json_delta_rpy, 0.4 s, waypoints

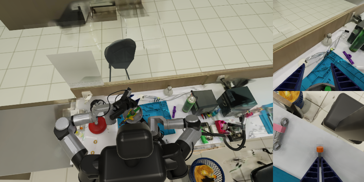R 162 -196 20, -31 -19 -93, -53 85 0, 6. L 458 -68 312, 61 -66 -43, -69 -72 12, 55. Camera -83 -35 1323, 50 -3 -86, -11 -99 -2

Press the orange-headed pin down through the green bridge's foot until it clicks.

{"right": {"position": {"x": 0.8, "y": -0.2, "z": 34.5}, "rotation": {"roll": 0.1, "pitch": -0.4, "yaw": 0.0}, "grip": 0.00}, "left": {"position": {"x": 0.1, "y": 0.1, "z": -0.1}, "grip": 0.52}}
